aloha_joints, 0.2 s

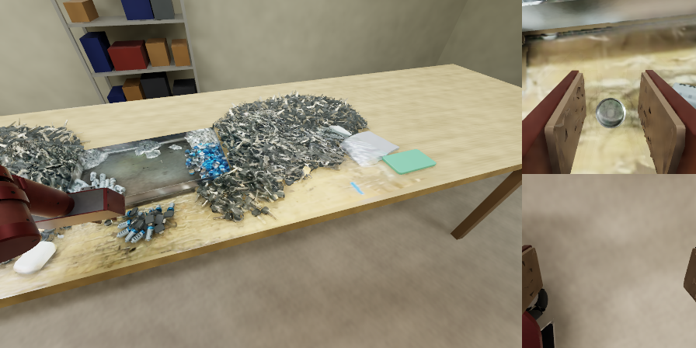R joints 119 -75 -87 -77 18 53 -10, 339 -412 -437, 14 -1 -99, 4 -100 2, 74. L joints -20 68 -33 -96 -37 103 -66, 754 363 23, 49 12 -86, 24 -97 0, 25. Base. Camera 431 2 452, 74 0 -67, 0 -100 0
[-0.356, 1.189, -0.577, -1.668, -0.642, 1.802, -1.157, 0.34, 2.072, -1.313, -1.516, -1.340, 0.311, 0.923, -0.173, 1.00, 0.000, 0.000, 0.000]

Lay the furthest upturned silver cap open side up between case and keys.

[-0.354, 1.189, -0.576, -1.665, -0.640, 1.797, -1.157, 0.34, 2.072, -1.313, -1.516, -1.340, 0.311, 0.923, -0.173, 1.00, 0.000, 0.000, 0.000]
